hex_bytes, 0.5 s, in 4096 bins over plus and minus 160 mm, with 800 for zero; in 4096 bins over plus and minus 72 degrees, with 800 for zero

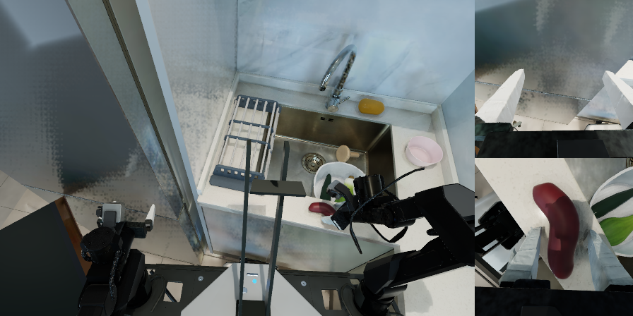R 313 843 315, -31 89 33, 74 1 68, 57. L -275 718 278, 0 36 93, 100 5 -2, 101. Camera 866, 1 85 52, 100 -1 0

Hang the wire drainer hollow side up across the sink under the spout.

90B88955483B8866E76E9800800800800800800000
